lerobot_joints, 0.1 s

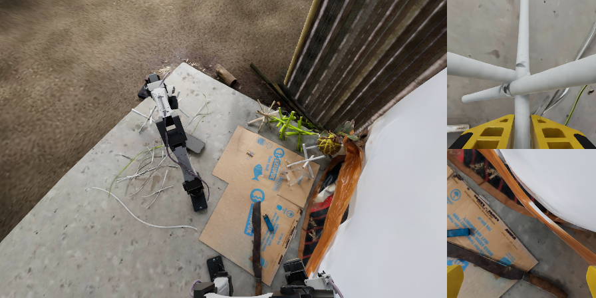R joints -14 77 96 -83 -7 -11, 277 -256 300, 46 2 -89, -1 -100 -2, 94. L joints 95 122 111 -68 14 19, -2 671 124, 22 22 -95, 95 -28 16, 11. Camera 59 -73 1137, 12 38 -92, 96 -29 0
{"right_j1.pos": -13.8, "right_j2.pos": 77.3, "right_j3.pos": 96.4, "right_j4.pos": -82.8, "right_j5.pos": -6.6, "right_j6.pos": -11.1, "right_grip.pos": 100, "left_j1.pos": 95.1, "left_j2.pos": 122.0, "left_j3.pos": 110.9, "left_j4.pos": -67.6, "left_j5.pos": 14.5, "left_j6.pos": 19.2, "left_grip.pos": 11}

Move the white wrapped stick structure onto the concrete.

{"right_j1.pos": -13.8, "right_j2.pos": 77.3, "right_j3.pos": 96.4, "right_j4.pos": -82.8, "right_j5.pos": -6.6, "right_j6.pos": -11.1, "right_grip.pos": 100, "left_j1.pos": 95.7, "left_j2.pos": 122.5, "left_j3.pos": 108.7, "left_j4.pos": -66.9, "left_j5.pos": 14.6, "left_j6.pos": 18.7, "left_grip.pos": 0}
